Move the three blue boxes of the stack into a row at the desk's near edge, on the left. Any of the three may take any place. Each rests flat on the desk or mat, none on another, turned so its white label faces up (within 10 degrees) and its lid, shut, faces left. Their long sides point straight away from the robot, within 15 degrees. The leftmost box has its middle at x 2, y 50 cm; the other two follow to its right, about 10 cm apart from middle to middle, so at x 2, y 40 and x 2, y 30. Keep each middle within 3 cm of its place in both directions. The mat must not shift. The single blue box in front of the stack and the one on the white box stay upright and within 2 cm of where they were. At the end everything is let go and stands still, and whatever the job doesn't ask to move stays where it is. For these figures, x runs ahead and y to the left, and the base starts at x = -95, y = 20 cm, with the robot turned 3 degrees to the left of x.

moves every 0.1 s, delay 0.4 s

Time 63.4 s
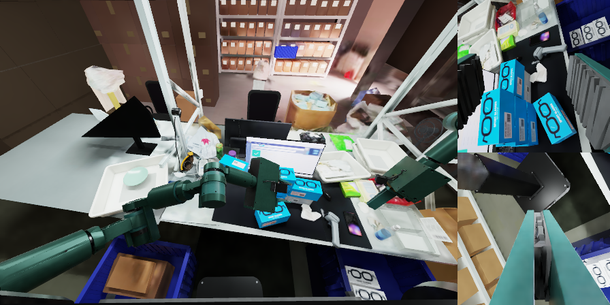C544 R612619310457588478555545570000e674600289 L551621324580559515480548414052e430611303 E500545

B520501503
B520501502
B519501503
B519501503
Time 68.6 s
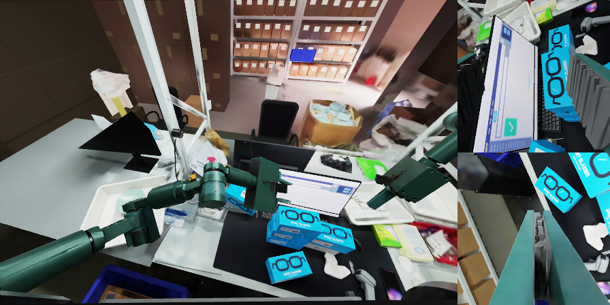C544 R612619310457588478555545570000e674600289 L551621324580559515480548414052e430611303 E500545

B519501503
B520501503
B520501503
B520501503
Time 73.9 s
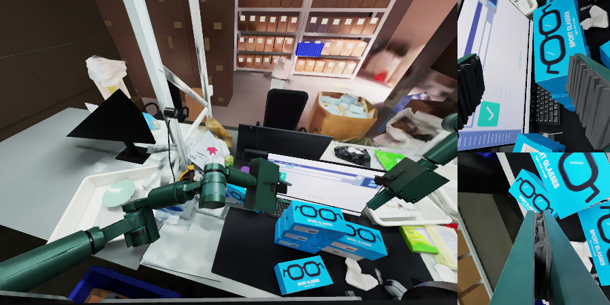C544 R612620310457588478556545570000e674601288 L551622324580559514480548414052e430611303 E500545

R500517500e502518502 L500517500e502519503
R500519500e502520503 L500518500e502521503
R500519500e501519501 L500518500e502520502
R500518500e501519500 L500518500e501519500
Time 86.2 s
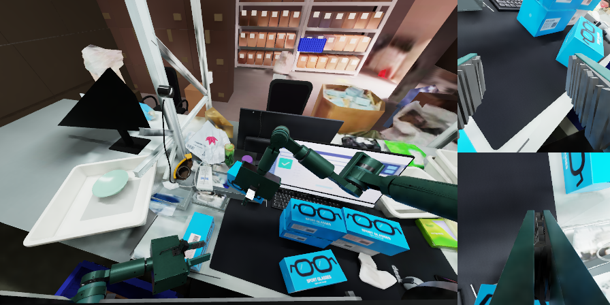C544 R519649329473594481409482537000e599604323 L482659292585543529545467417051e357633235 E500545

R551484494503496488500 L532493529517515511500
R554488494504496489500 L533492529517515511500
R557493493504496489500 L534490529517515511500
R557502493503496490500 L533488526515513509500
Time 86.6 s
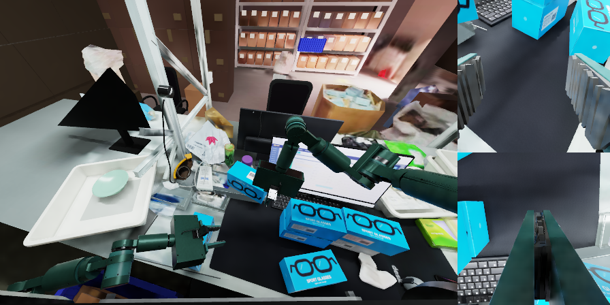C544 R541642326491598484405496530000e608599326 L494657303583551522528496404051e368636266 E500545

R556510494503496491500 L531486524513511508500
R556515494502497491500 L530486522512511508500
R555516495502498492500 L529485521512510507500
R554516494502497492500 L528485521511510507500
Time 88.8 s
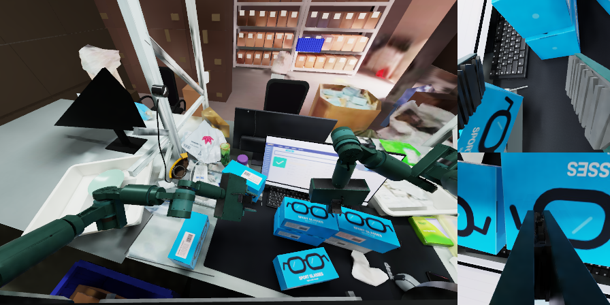C544 R595647320523597496405523519000e642595320 L524645327572567517482543411051e402611313 E500545

B495487500
B497492500
hold
hold
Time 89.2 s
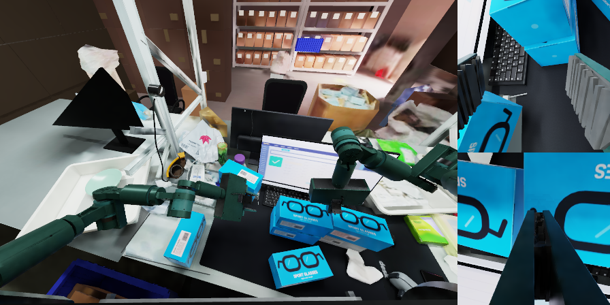C544 R595647320523597496405523519000e642595320 L524645327572567517482543411051e401611314 E500545

hold
hold
R502508497499502500500
R505515495499505500500
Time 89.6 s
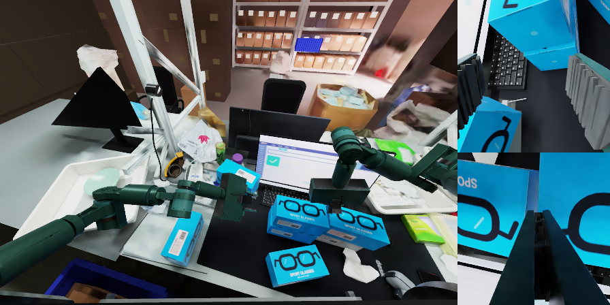C544 R595647320523597496405523519000e643595319 L524645327572567517482543411051e402611313 E500545

R510515494500504500500
R513513495
R509511497
R503509499e506494499
R500508500e504494502
R500507501
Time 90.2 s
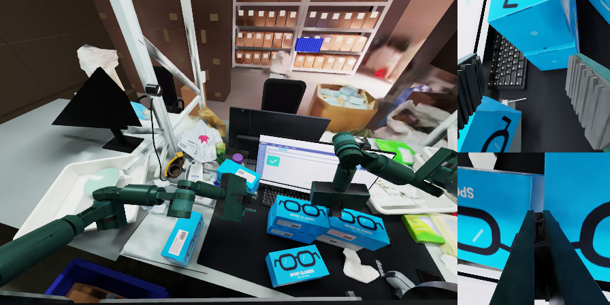C544 R599652318522597495406523523000e646596317 L524646327572567517482543411051e402611313 E500545

R495505502
R489502504
R475501507
R464500511500498500500
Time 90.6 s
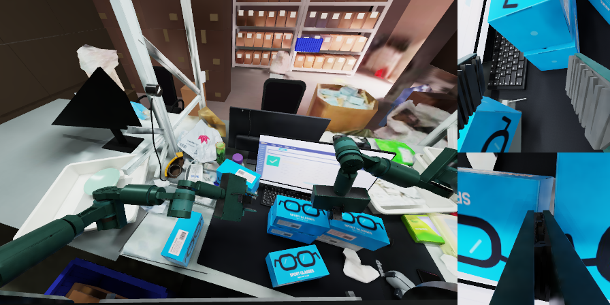C544 R599655318522597495405523523000e648596316 L524646327572567517482543411051e402611313 E500545

R466499510e466503515
R474499507e475499512
R492491503496513505500
R506484500493527510500
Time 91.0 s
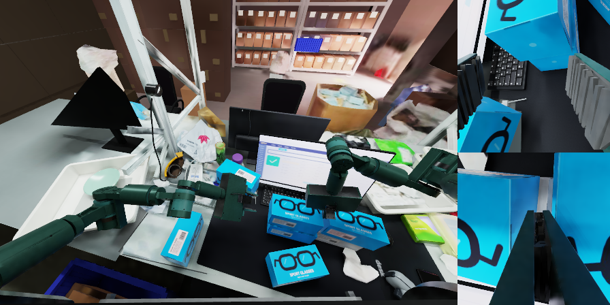C544 R590656321523597495406524523000e641597318 L524646327572567517482543411051e402611313 E500545

R511487498492535510500 L500501503
R507493495491537510500 L501502505
R504497495491538509500 L501503507
R503499495491539508500 L501503507
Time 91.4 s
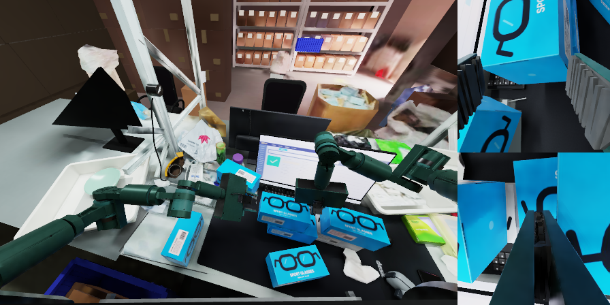C544 R585652323513598487410517539000e639597319 L524646327572567517482543411051e402611314 E500545

R502500495492539506500 L501503506501501500500
R503501496493539504500 L501504506
R502501497494540502500 L501504506
R502502497494540500500 L501504505
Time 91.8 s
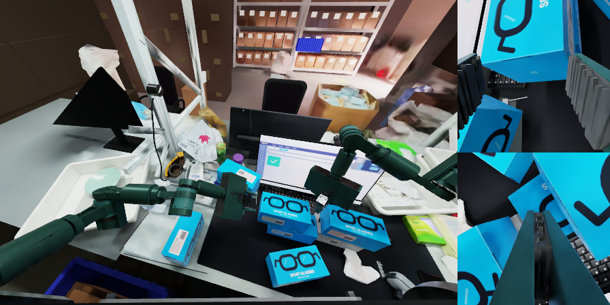C544 R586650320488596474443515581000e654596311 L524647329572567517481542411051e402611314 E500545

R502502497494539500500 L501504504
R502502497495539500500 L501504504500501500500
R502503497495539499500 L501504504
R502503497494539499500e519484481 L500503505
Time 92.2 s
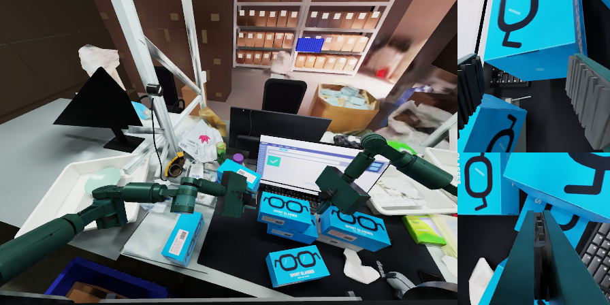C544 R587651319469593478499522597000e668592301 L525648332572567517481543412051e401610314 E500545

R502502499497522500500e510492489 L500502503
R502502499500504500500
hold
hold
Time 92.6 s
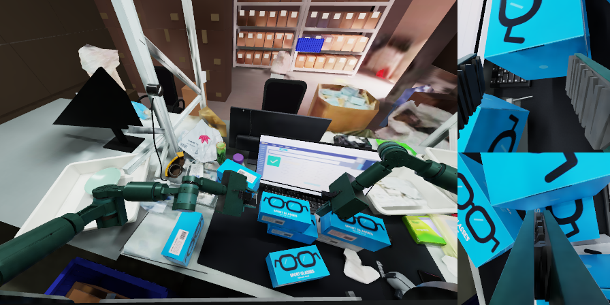C544 R586651318460591492554530578000e677586293 L525650333572567516480543412051e402610314 E500545

hold
R498504500500501499500 L501510501501502500500
R496508499500502499500 L502519501501503499500
R496519499 L503528501
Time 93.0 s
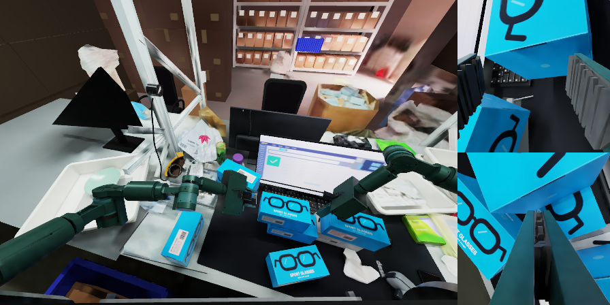C544 R587651318460591494557530576000e678586291 L525650334572567516480543412051e401611314 E500545

R496528500499502500500 L503535500500501500500
R497533499 L503537499
R497534499 L503536498
R495524500 L506525497
R492513501 L509514497
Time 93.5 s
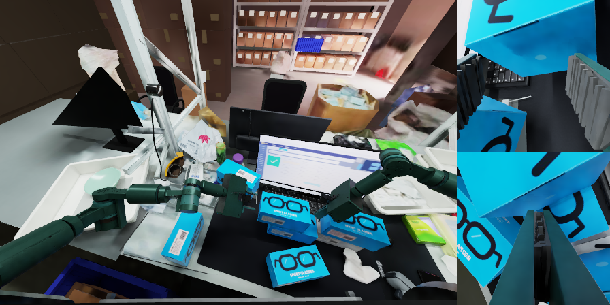C544 R585658318461592495559530575000e677591290 L526661335573567515477544413051e402613312 E500545

R492504502 L509503497
R493499502e496500507 L507498497
R494496501e498496507 L506495498
R495493502 L505494498
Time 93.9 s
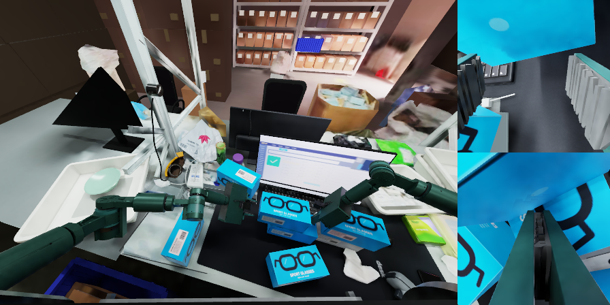C544 R583668318461592494560530574000e674597288 L528671334573567515477544413051e404617308 E500545

R497492502 L504492499
R497491501 L503490499
R497494501 L503493499
R498497501 L502496499
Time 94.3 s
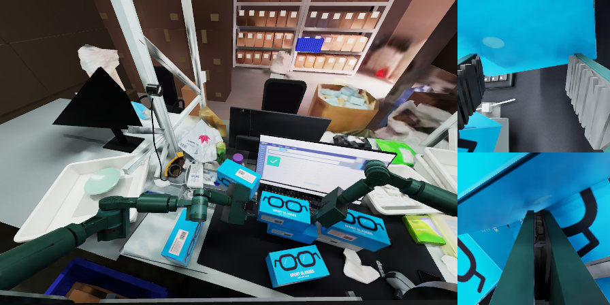C544 R583668318462592494560529574000e672598290 L529671334572568516477544413051e406616308 E500545

R498499501 L502498499
R498499500 L502498498
L502498498
R498499501 L502498498
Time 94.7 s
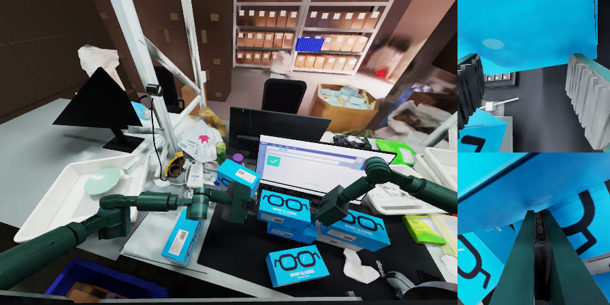C544 R582666318463593494560529574000e672597291 L530670334571568516477544413051e406615309 E500545

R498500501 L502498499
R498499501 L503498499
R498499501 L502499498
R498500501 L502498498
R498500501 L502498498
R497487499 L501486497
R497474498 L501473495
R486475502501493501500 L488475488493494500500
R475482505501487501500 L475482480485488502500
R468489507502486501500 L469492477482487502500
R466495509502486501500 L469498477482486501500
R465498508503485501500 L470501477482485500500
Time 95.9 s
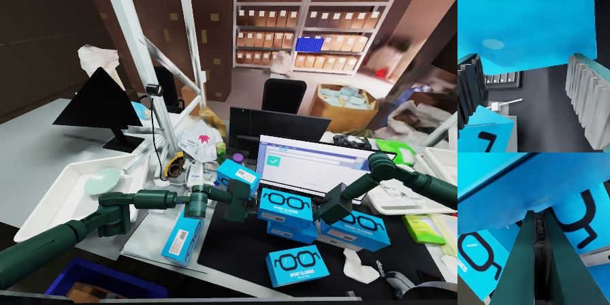C544 R581659318463593492557529577000e669597295 L527661332571569516480541411051e404615309 E500545

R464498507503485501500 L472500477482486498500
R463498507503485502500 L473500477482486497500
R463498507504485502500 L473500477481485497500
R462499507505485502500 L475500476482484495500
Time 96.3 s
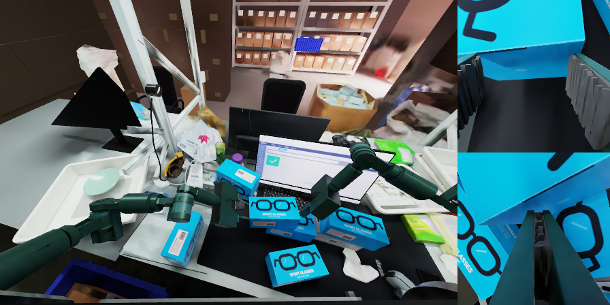C544 R569657321466593487540527588000e656604304 L514660322566575512500515401051e396620305 E500545

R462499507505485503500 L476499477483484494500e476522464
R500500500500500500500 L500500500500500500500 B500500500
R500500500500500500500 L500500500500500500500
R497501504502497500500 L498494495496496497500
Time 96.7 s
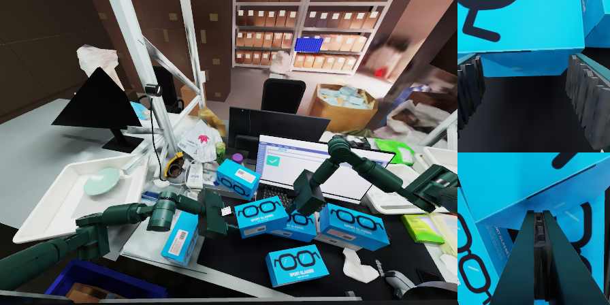C544 R556656324468594485520522595000e643607311 L502661312567574506522488403051e388627297 E500545

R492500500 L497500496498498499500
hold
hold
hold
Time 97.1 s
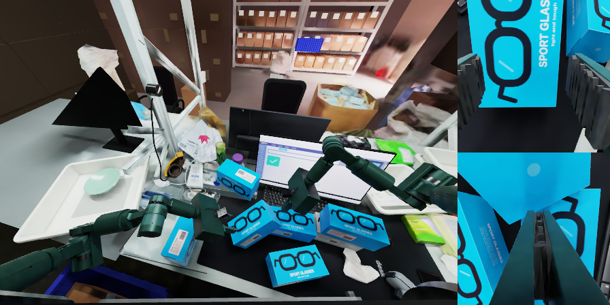C544 R552656324468593485514521597000e639608313 L502658309571570506527481405051e385630292 E500545

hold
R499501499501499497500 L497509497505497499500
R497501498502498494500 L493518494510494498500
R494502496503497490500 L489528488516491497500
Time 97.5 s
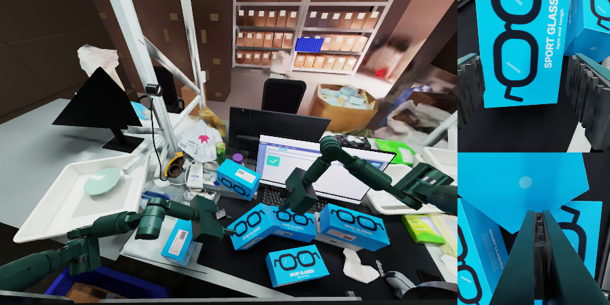C544 R552656324468593485515521597000e636608314 L501658309570571506527482405051e384632287 E500545

R493503496503497487500 L486534487520489497500
R492502496504497487500 L484538483520489497500
R492501496504497487500 L485537484521489497500
R492502496504496487500 L487534485520489497500
R495501498502498493500 L493522487512494499500e507496435
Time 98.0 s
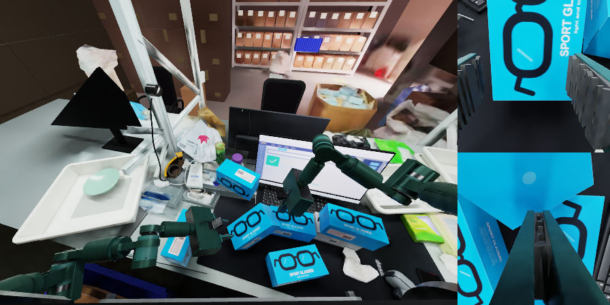C544 R551657323482598488514515598000e627607317 L497669307571564531539502408051e379638267 E500545

R495501497502498493500 L494514494510495499500
R498502498501499494500 L496516493509495498500
R498503498501499497500 L506524491506498500500
R500505500501499498500 L516522500505499500500
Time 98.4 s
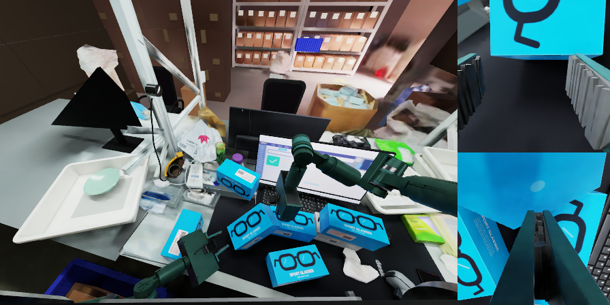C544 R548658321498600492511508599000e614606321 L492682301566550556551523418051e378640234 E500545

R501505500 L520517507504499500500
R501505500 L521514508
R501506500 L521510508
R501506500 L520508508
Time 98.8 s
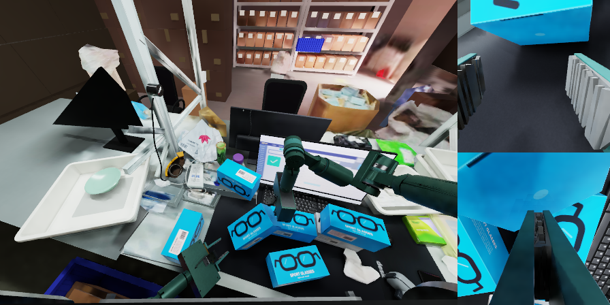C544 R548659321504600494511505599000e610606322 L494690301564543564557529424051e384639224 E500545

R500506500 L515503506
R499506500 L510498505
R497504498 L506496503
R495503498 L505495502
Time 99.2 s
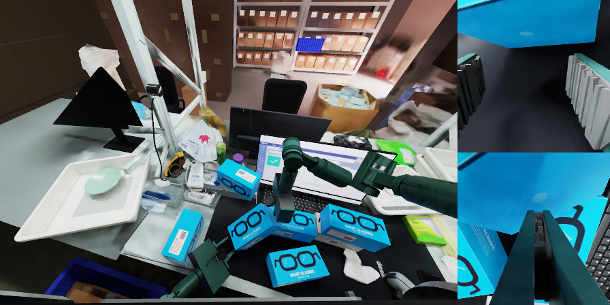C544 R548660321504600495511505599000e609606322 L502695304563542565557531424051e391641230 E500545

R494501498 L503494500e499501503
R494499497 L501493500e497501503
R494497497 L499493500
R493496497 L498492499
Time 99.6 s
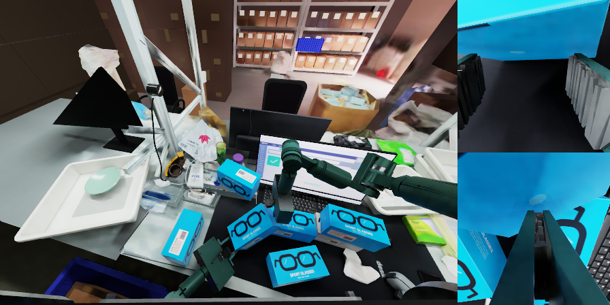C544 R548662321505600495511505599000e609607321 L505694306563542565557532424051e394642232 E500545

R495498498 L499494499
R498500499 L501497500
L502498500
R498500499 L502498500
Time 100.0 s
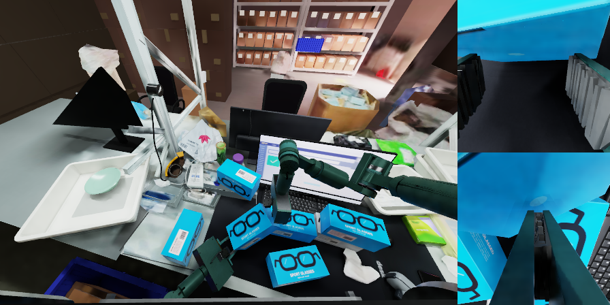C544 R546661321506600496511504599000e607607321 L503693305562543565556533424051e394642232 E500545

L502497500
L502498500
L502498500
L502498500
R498501498 L500495500499500500500
R497501498499500502500 L497493499498500501500
R496501498498499505500 L494490496496500503500
R495501498498499506500 L492487495495501504500
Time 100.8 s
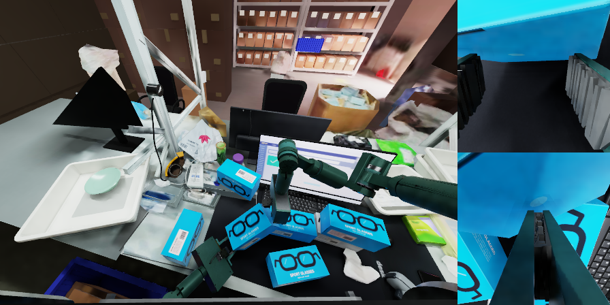C544 R545661321506600496511504599000e606607321 L503693305562543565557533424051e393641230 E500545

R494502498498499506500 L491485494493501503500e491500498
R492503498498498507500 L490485494493501504500e489502508
R491506498497497508500 L489484493492501505500
R491508498497496509500 L488483493490501506500
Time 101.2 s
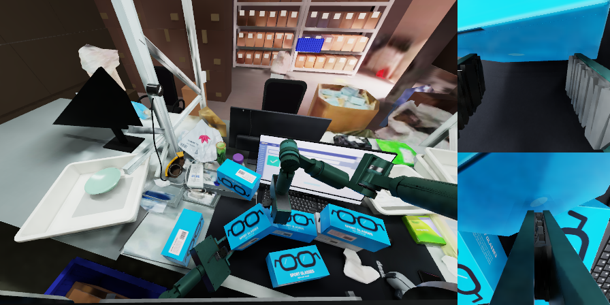C544 R545662321502600494511506599000e609607321 L500689304560550563553534422051e392640227 E500545

R490511499497496510500 L488484493487501505500
R489513500497495510500 L488484493486500505500
R489512501497494509500 L490485494486499503500
R489511501498494509500 L492485495485498501500
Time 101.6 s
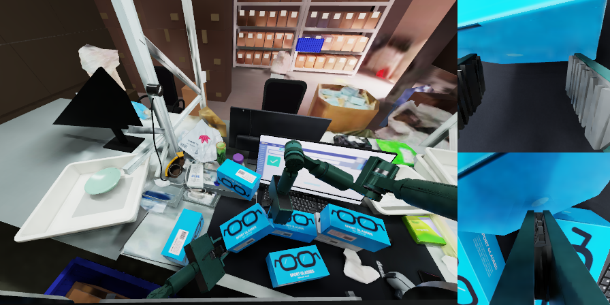C544 R542664320491599490505511599000e613610319 L494684301555563555548530418051e390641228 E500545

R488511501498495509500 L494487495485497500500
R489511502498495508500 L496488496485496500500
R489511502498494507500 L497490497485496499500e514502520
R489510502499494507500 L498490497485495498500e510502521
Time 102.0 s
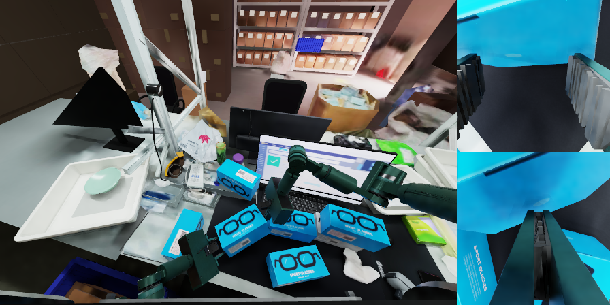C544 R538669321479597485495514599000e617612316 L488678297551576540547514413051e393642234 E500545

R493505501499497504500 L500493500492497498500
R497501499 L502497501
R498499498 L502499502
R498499498 L502498502
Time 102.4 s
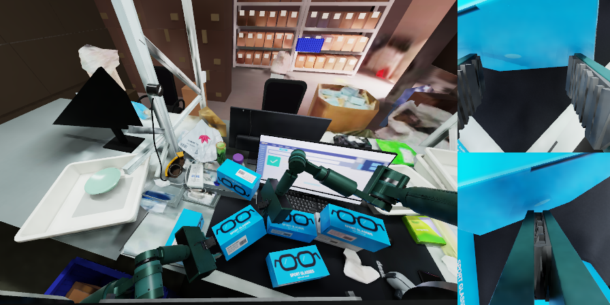C544 R534674323471594481485515598000e619614314 L486675295549584525552495414051e397643239 E500545

R497499498 L502498501
R497499498 L502498501
R498499498 L502498501
R498499498 L502498501
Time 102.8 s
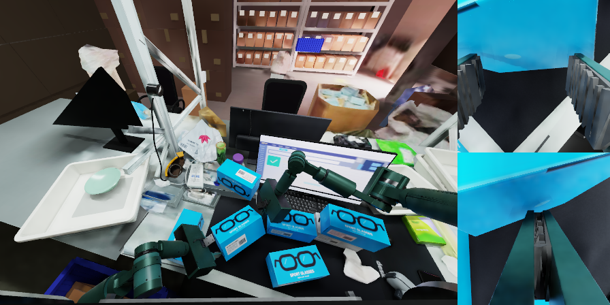C544 R533675323471594481485515598000e618614314 L486674295549584523552493415051e398643240 E500545

R494497500501497502500 L500497499498496497500
R490495502502495502500 L498496497495493495500
R484494503502492503500 L497495493492490492500
R481494504503489504500 L496494491490488490500e487499485
R479494504504489504500 L494495491490488489500e482499484
R479494504504489504500 L493496492491488489500
R478494503503489505500 L494497492491488488500
R478495503503489505500 L494498492491488488500
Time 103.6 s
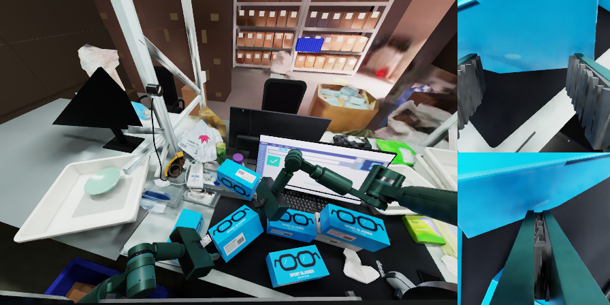C544 R528673325470594481473511596000e615613315 L485672292555581521561479424051e395642235 E500545

R477496503503489505500 L493499493491488488500
R477497502503489505500 L493499493492487487500
R476497501504490506500 L493500493493487487500
R476498501504490506500 L493500494493487487500
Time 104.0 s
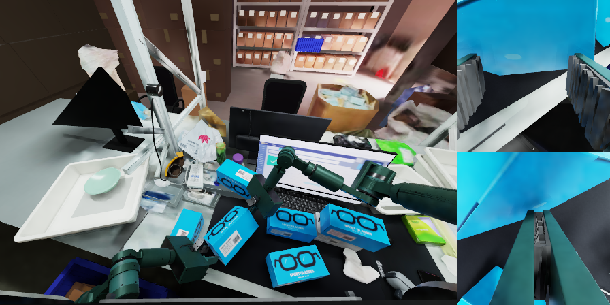C544 R520671328468593482457503590000e608612317 L482671288564574521567459438051e389640224 E500545

R476499501503489507500 L493501494493487487500
R476499501502489507500 L493502494494487487500e482483473
R476501500502490507500 L493503495494487486500e483483475
R476502500503490507500 L494504495495487486500
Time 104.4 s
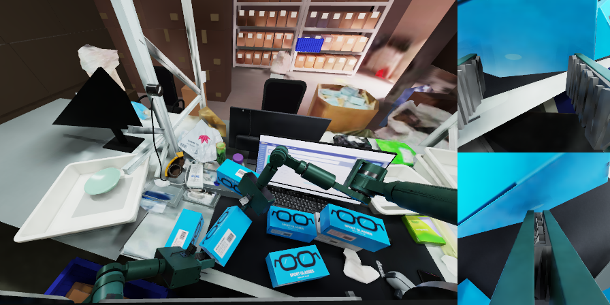C544 R511671330464591482444494583000e602611318 L480671284573563526567441455051e382634211 E500545

R476503500503490508500 L493505496495487486500
R475503499502490508500 L493506496496487486500
R474506499501491508500 L491508497497488486500
R473508498501491509500 L489510497496488486500
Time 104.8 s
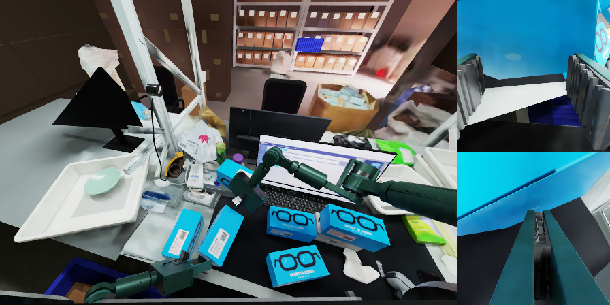C544 R501672332458589480433484572000e596610318 L477673282579551535560426472051e375627200 E500545

R474511497501494508500e482508489 L485514499497490489500
R476514497501497507500 L483516500498493490500
R481518497501499505500 L485518502499496493500
R486519497500500504500 L488519504500498496500
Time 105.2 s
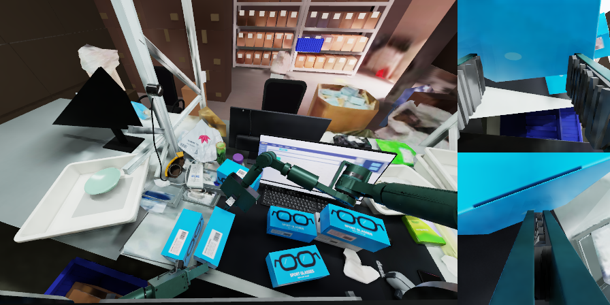C544 R491675332450584477425473561000e589611315 L474676279581537547548414485051e367623198 E500545

R492518497 L493518504
R495517498 L496516503
R497514498 L498512503
R498510497 L499510503
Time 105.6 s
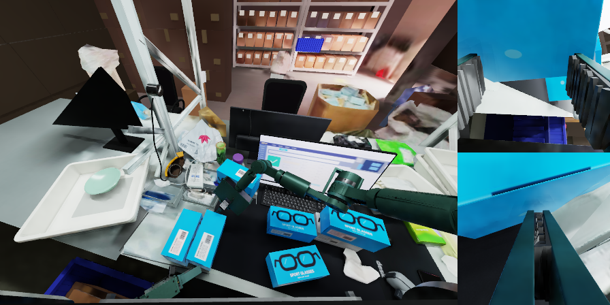C544 R483682332445580477426466558000e583613312 L468684279581530551540409489051e357624207 E500545

R499505497 L499506502
R499501496 L500502502
R500501496 L499501502
R501501497 L499501502
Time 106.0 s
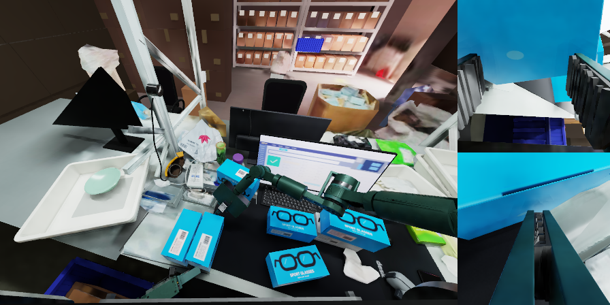C544 R481687333443579478427464558000e580614310 L468689279581528552539409488051e356626212 E500545

R501501497 L499500502
R500501496
R500501496 L499501502
R500501497
R501501500 L498500497
R502501503 L497500494
R505497507 L496496488501500501500
R508493511500499499500 L495492483502501502500
R513470505501497495500 L496470486506506506500
